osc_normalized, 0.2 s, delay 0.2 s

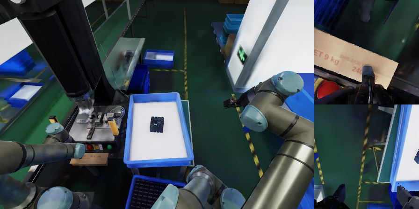R 376 -438 444, 47 2 -88, -1 100 2, 88. L 322 504 13, 0 0 -100, -37 93 0, 4. Camera -115 -68 997, 67 2 -74, 1 -100 -1

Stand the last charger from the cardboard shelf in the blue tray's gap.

[0.000, 0.000, 0.000, 0.000, 0.000, 0.000, -1.00, -0.002, 0.001, 0.050, 0.000, 0.000, 0.000, 0.99]
